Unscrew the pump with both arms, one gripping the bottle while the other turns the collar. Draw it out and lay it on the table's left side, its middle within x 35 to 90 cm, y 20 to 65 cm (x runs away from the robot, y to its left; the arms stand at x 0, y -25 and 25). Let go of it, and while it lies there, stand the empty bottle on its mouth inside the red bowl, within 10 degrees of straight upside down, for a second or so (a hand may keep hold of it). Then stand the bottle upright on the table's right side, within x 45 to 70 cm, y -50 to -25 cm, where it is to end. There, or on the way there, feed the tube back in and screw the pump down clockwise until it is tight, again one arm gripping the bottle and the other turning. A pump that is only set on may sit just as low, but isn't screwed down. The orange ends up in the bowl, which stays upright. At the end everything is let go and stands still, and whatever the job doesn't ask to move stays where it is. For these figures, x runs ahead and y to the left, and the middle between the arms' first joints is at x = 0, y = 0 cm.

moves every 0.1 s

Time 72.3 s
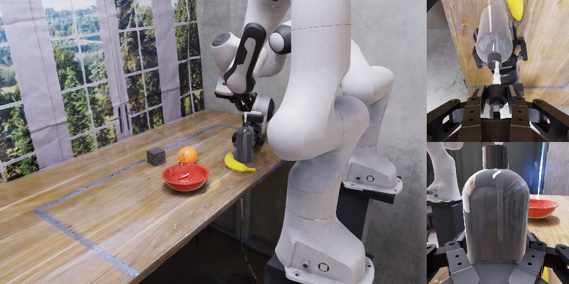C521 R527624561467506406406501534065e571517569 L528584566530581550415499553028e542477441

R503500500e494505498 L507413502
R503500500 L507423503
R502500500 L506434504
R502500501 L505455504497500499490
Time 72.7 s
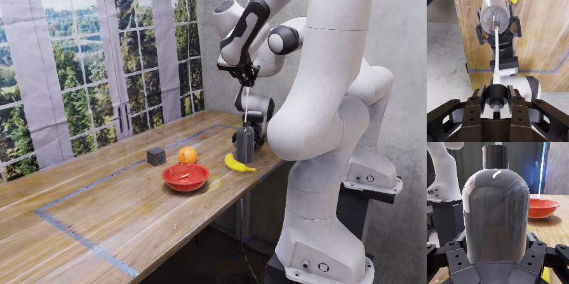C521 R527624561467506406406501533065e570518568 L529561567529581551414498551028e549474431

R503500501 L503471503497500499490
R503500502 L502486503496501499490
R502500502 L502494502496501498490
R502500502 L501498502496501498490
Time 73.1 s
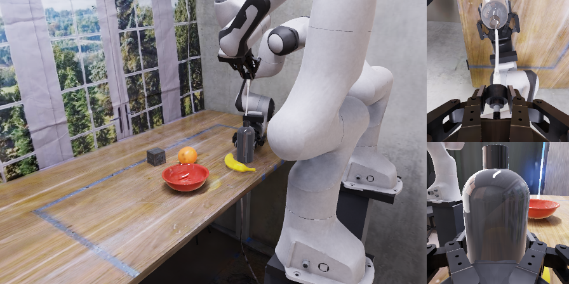C521 R528624561467506406406501533065e570518568 L530556567529581551414498552028e550473429

L501498503497500499490
L501498503497500499490
L502498503497500499490
L502498503497500499490
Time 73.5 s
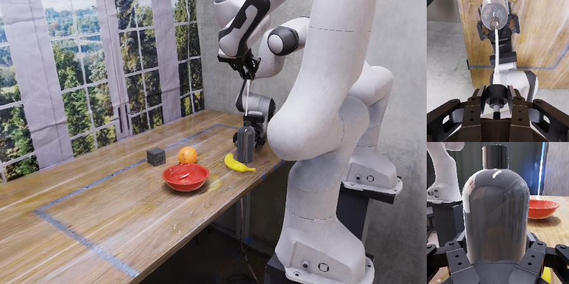C521 R528624561466505406406501534065e570518569 L530556567529581551414498551028e550473429

L502498503497501499490
L502498503497501499490
L502498503497501499490
L502498503497501499490
L502498503497501499490
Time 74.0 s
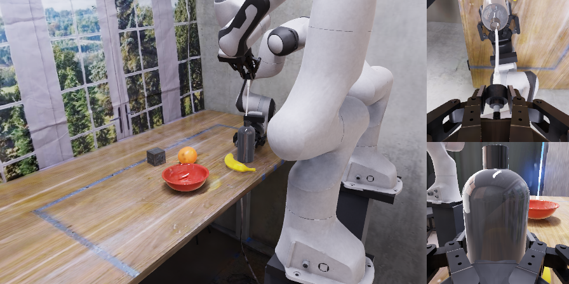C521 R528624561466505406406501534065e570518569 L530556567529582550414498552028e550473429

L501498504
L500499504
L499501504
L499502504
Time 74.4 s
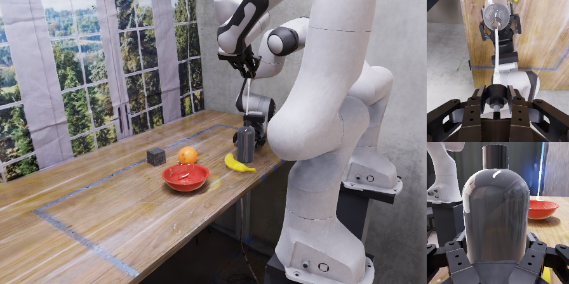C521 R528624562466505406406501534065e570518569 L530555567529582549415499552028e550474429

L500503503
L500502503
L500502503
L500502503
L494502498500501500490
L489502493501503500490
L475503480504509502490
L464504469508515504490
R499493498 L453507457514522507490
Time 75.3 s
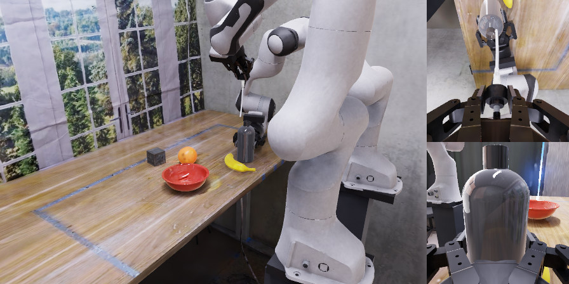C521 R528624562466505406406501534065e570518569 L522556562532581548419496559028e549473428

R497486497 L449510448519527509490
R491468492502501506490 L451513445523530512490
R486451486504502511490 L456515446526530514490
R476436477510505523490 L461516450529529517490
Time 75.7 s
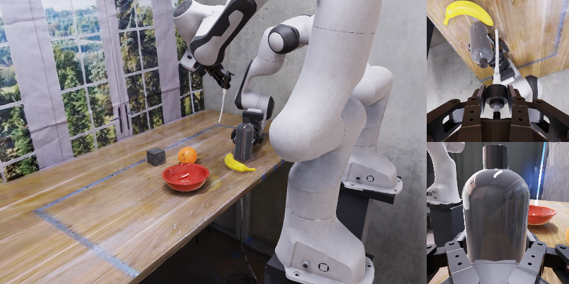C521 R525619561466504406406493534065e571515567 L505561548538575554441475577028e547473424

R471428467514508533490 L464517453531528519490
R467434459521511545490 L466518456532525523490
R467445454526514551490 L466519457533523526490
R468459452530517554490 L467520459532520529490
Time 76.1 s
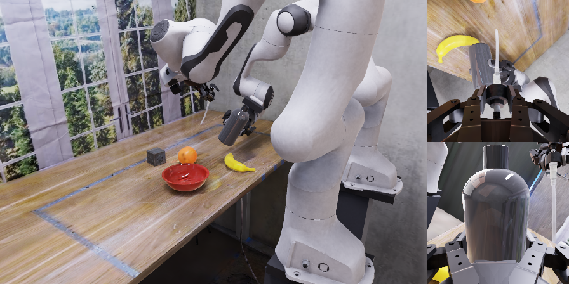C521 R513601552456501410424446537065e576501558 L491567535537566565470442576028e545473421

R470468453532518555490 L468520459532518532490
R472476454535519554490 L467521460530515535490
R472480456537519553490 L467521461528512538490
R472483457540520551490 L466523462525510542490
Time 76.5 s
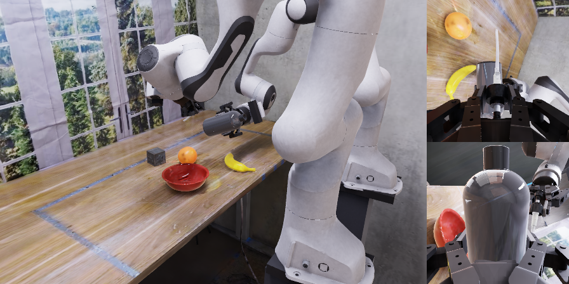C521 R501594541440496420476405522065e580493550 L480574523528556578506418557028e543473419

R472485458542520549490 L464526462522507544490
R472488458545521545490 L463529462517505546490
R472489458547521542490 L462531462513504548490
R472491458550521539490 L461535462508502549490
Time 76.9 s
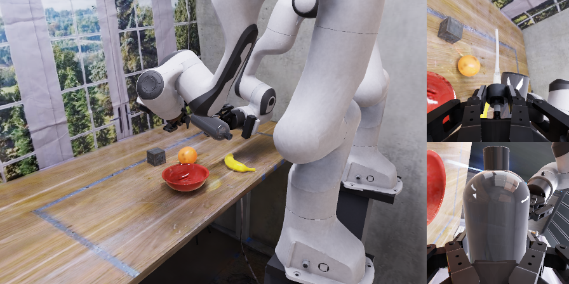C521 R489591530426493433527406480065e580489542 L468581512509550586546421541028e542473419

R472492457551521536490 L460537462505501549490
R472495457554520532490 L459542461500501549490
R472497458555519529490 L458545459496500549490
R473500459555517524490 L455551456491500547490
